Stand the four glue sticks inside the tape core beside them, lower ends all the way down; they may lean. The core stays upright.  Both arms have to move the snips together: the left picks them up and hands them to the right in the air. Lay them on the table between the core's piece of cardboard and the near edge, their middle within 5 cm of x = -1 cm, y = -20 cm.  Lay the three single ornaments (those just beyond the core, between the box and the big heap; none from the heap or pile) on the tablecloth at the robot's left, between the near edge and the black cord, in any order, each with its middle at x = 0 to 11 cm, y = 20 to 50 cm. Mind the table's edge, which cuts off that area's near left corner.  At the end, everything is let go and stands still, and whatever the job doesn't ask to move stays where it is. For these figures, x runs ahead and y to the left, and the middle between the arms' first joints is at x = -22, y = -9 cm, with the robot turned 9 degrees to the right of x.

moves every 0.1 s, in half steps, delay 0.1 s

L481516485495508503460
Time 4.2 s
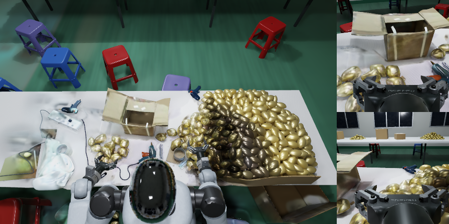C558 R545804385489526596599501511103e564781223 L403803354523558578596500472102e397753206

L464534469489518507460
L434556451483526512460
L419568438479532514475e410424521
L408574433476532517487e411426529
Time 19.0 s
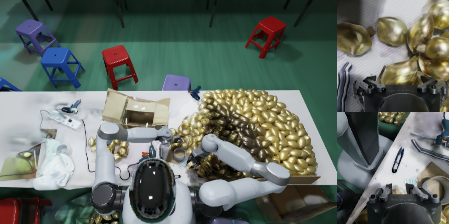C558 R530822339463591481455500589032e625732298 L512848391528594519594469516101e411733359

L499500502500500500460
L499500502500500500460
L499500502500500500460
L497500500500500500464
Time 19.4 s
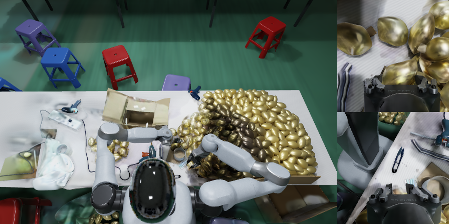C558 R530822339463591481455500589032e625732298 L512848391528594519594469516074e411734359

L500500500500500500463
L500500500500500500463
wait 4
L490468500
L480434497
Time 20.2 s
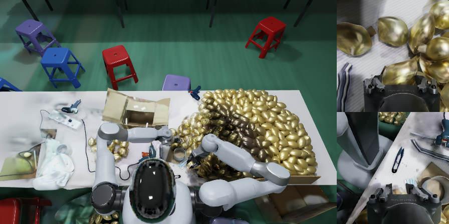C558 R530822339463591481455500589032e625732298 L511846390527594519594470516074e408731359

L456406488501504498490
L437400473501508498490
L408430453498512499490
L396458438498518499490
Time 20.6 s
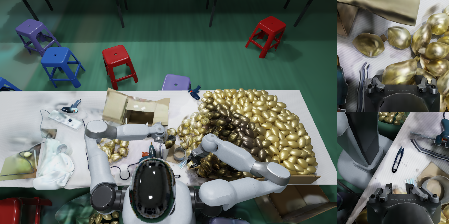C558 R530822339463591481455500589032e625732298 L497828387529594518594469512074e393721354

L382478433499520502490
L387476434500520500490
L387476434501520498490
L384480434498520499490
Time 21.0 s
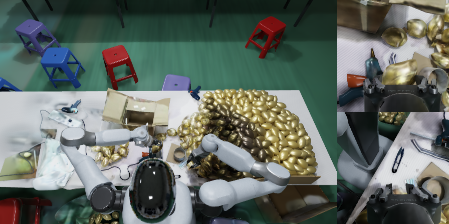C558 R530822339463591481455500589032e625732298 L471824374530594514595470498074e371714337

L387486434498520499490e413468391
L386488438500518500490e424474384
L384494434499520502490
L386498438498520499490
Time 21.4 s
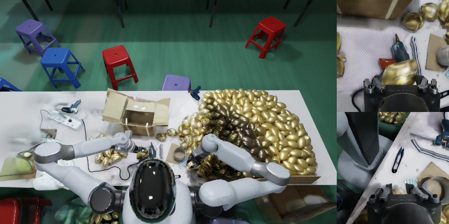C558 R530822339463591481455500589032e625732298 L446822361532594509594470483074e354709314

L385504440498520499490
L382506440500518500490
L376506435500520500490e502388436
L355512422500524500490e511376437
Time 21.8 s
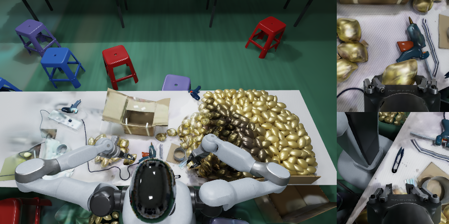C558 R530822339463591481455500589032e625732298 L428823351534594504591469471074e348701297

L334530413499524502490e522372459
L319548406497522500490e528386481
L340572412496512502490e517442495
L381588434496502505490e496510502
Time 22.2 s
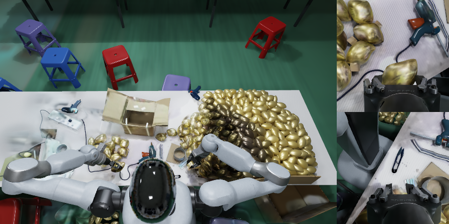C558 R530822339463591481455500589032e625732298 L402832337534594500586469459074e350689293

L445574467
L472560483
L488546499
L493538502
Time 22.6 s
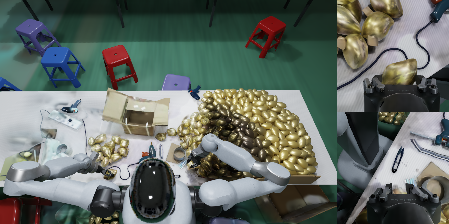C558 R530822339463591481455500589032e625732298 L395845332534594499586469459074e348695292

L498520503e496520502
L498506503e503500510
L496500505
hold
